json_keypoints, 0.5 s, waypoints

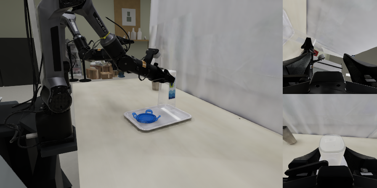R 425 -198 170, 91 13 -39, 13 -99 -1, 63. L 312 -59 269, 82 -56 7, 18 37 91, 99. Camera 48 -833 323, 36 88 -29, 93 -38 0
{"right": {"points": [314.8, -212.9, 216.3, 419.0, -156.5, 170.4, 430.1, -239.2, 169.8]}, "left": {"points": [213.3, 8.8, 260.8, 323.1, -36.4, 322.6, 301.4, -80.9, 214.8]}}

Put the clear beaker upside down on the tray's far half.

{"right": {"points": [312.7, -215.8, 213.4, 418.3, -163.6, 168.3, 427.3, -240.5, 167.0]}, "left": {"points": [213.2, 8.7, 260.7, 323.0, -36.5, 322.7, 301.2, -81.1, 214.5]}}
